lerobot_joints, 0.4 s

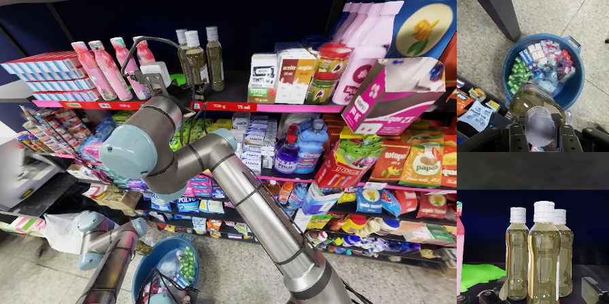R joints 137 -70 46 -156 -136 -180, 515 176 1619, 100 1 0, 1 -100 0, 87. L joints 126 -99 133 -124 -90 5, 211 608 896, 0 0 -100, -52 85 0, 34. Camera 80 -16 1773, 69 16 -70, 15 -99 -8
{"right_j1.pos": 137.4, "right_j2.pos": -69.6, "right_j3.pos": 45.8, "right_j4.pos": -155.9, "right_j5.pos": -136.4, "right_j6.pos": -179.8, "right_grip.pos": 99, "left_j1.pos": 125.9, "left_j2.pos": -98.8, "left_j3.pos": 132.8, "left_j4.pos": -123.9, "left_j5.pos": -90.1, "left_j6.pos": 4.9, "left_grip.pos": 39}

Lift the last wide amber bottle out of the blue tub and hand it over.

{"right_j1.pos": 137.4, "right_j2.pos": -69.6, "right_j3.pos": 45.8, "right_j4.pos": -155.9, "right_j5.pos": -136.4, "right_j6.pos": -179.8, "right_grip.pos": 100, "left_j1.pos": 126.9, "left_j2.pos": -108.9, "left_j3.pos": 135.4, "left_j4.pos": -116.3, "left_j5.pos": -90.1, "left_j6.pos": 5.2, "left_grip.pos": 0}
